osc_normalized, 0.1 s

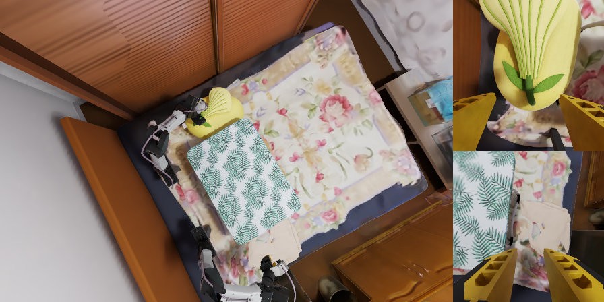R 325 -482 433, 45 8 -89, 16 -99 -1, 37. L 353 484 297, 31 5 -95, 17 -98 0, 92. Camera 354 103 1542, 4 6 -100, 88 -47 0

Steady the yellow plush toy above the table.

[0.000, 0.000, -0.002, 0.000, 0.000, 0.000, 0.19, 0.021, 0.006, -0.070, -0.010, 0.015, 0.006, -0.98]
